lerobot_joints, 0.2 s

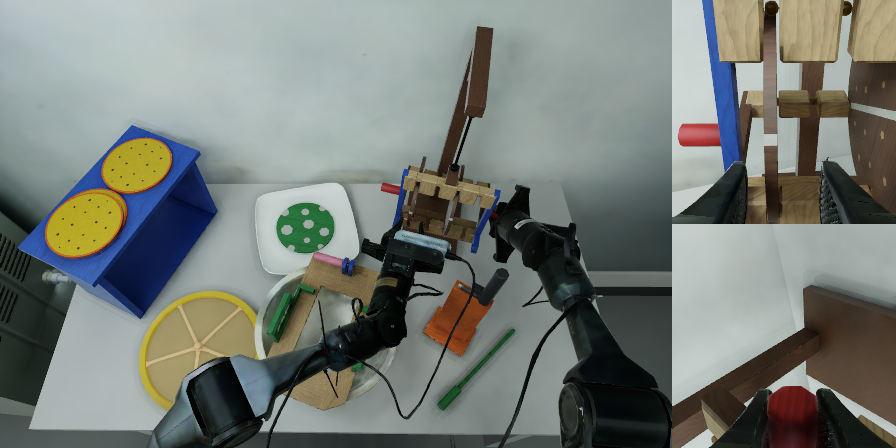R joints -5 96 -67 17 19 84, 470 -311 189, 74 3 -68, -66 22 -71, 17. L joints -59 121 -91 -71 -43 57, 417 -130 231, 94 -29 -16, -30 -95 -1, 29. Camera -2 -11 944, 51 2 -86, 0 -100 -2
{"right_j1.pos": -5.4, "right_j2.pos": 95.8, "right_j3.pos": -67.4, "right_j4.pos": 16.6, "right_j5.pos": 19.4, "right_j6.pos": 83.6, "right_grip.pos": 17, "left_j1.pos": -58.9, "left_j2.pos": 120.7, "left_j3.pos": -90.5, "left_j4.pos": -71.3, "left_j5.pos": -43.2, "left_j6.pos": 57.2, "left_grip.pos": 29}

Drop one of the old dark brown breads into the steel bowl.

{"right_j1.pos": -5.4, "right_j2.pos": 95.8, "right_j3.pos": -67.4, "right_j4.pos": 16.6, "right_j5.pos": 19.4, "right_j6.pos": 83.6, "right_grip.pos": 0, "left_j1.pos": -57.7, "left_j2.pos": 121.8, "left_j3.pos": -92.8, "left_j4.pos": -72.9, "left_j5.pos": -41.5, "left_j6.pos": 59.3, "left_grip.pos": 29}
